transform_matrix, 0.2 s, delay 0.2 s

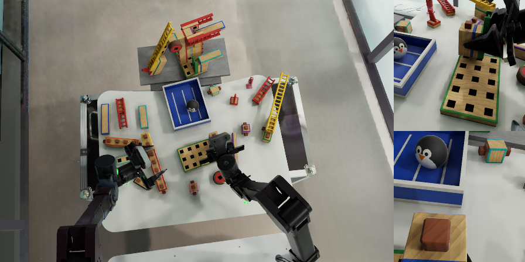R 445 -84 59, 88 17 -45, 19 -98 0, 31. L 387 129 133, 38 -86 -34, -91 -40 1, 93. Camera 150 25 1200, 29 -4 -96, -13 -99 0
right matrix: 0.442 0.191 0.876 0.445 0.086 -0.982 0.171 -0.084 0.893 0.000 -0.451 0.059; gripper: 0.031
left matrix: 0.146 -0.914 0.377 0.387 -0.310 -0.405 -0.860 0.129 0.939 0.009 -0.343 0.133; gripper: 0.093

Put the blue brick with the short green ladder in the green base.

right matrix: 0.453 0.191 0.871 0.445 0.086 -0.982 0.171 -0.084 0.887 -0.002 -0.461 0.053; gripper: 0.016
left matrix: 0.146 -0.915 0.377 0.387 -0.311 -0.404 -0.860 0.129 0.939 0.008 -0.344 0.133
